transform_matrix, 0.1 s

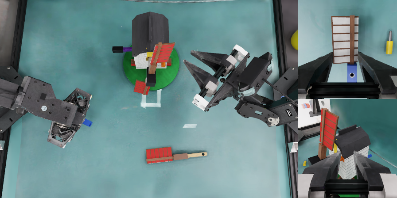R 50 -94 233, 62 78 -9, 78 -62 -1, 21. L -64 222 51, 9 25 -96, 91 -42 -2, 40. Camera -165 -11 786, 22 2 -98, 1 -100 -2
right matrix: 0.060 0.782 0.621 0.050 0.062 -0.624 0.779 -0.094 0.996 -0.008 -0.086 0.233; gripper: 0.021
left matrix: 0.411 0.907 0.092 -0.064 0.872 -0.420 0.251 0.222 0.266 -0.023 -0.964 0.051; gripper: 0.040

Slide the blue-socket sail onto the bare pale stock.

right matrix: 0.029 0.777 0.628 0.050 0.076 -0.628 0.774 -0.093 0.997 0.025 -0.077 0.234
left matrix: 0.429 0.899 0.088 -0.066 0.871 -0.437 0.225 0.218 0.240 -0.020 -0.970 0.055; gripper: 0.000
